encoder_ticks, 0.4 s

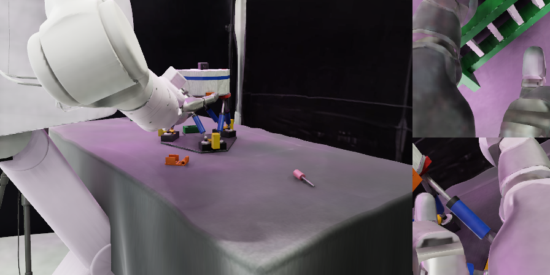R joints -13 -50 58 123 68 5 -2, 349 -129 164, 93 2 36, -8 -97 25, 51, tips -56 -66 199, -53 -127 198, -27 -78 95, -8 -80 90, 11 -87 79. L joints 71 -66 -11 51 -141 -45 21, 479 514 31, 43 22 -87, 74 -64 20, 49, tips -55 66 196, -54 125 196, -30 81 94, -8 84 90, 10 90 79. Camera -225 -891 267, 58 78 -22, 80 -60 0
1898,1476,2704,3448,2823,2104,2024,51,-56,-66,199,-53,-127,198,-27,-78,95,-8,-80,90,11,-87,79,2852,1302,1924,2626,445,1533,2291,49,-55,66,196,-54,125,196,-30,81,94,-8,84,90,10,90,79

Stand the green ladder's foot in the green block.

1898,1476,2704,3448,2823,2104,2024,54,-56,-67,199,-52,-126,198,-27,-78,95,-8,-80,90,11,-87,79,2845,1314,1920,2611,447,1524,2283,46,-55,66,196,-54,125,196,-30,81,94,-8,84,90,10,90,79
